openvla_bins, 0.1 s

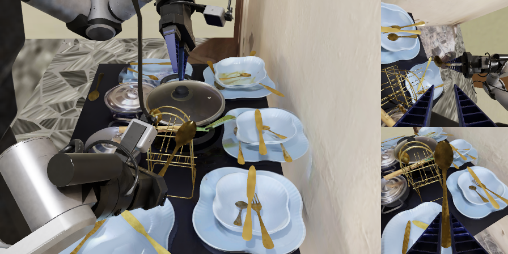R -61 100 674, 37 1 93, 88 33 -35, 14. L -23 -113 747, 11 94 -33, -27 -29 -92, 37. Camera 692, 0 -78 -62

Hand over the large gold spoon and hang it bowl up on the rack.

126 125 128 133 127 125 0 126 131 124 126 127 131 88
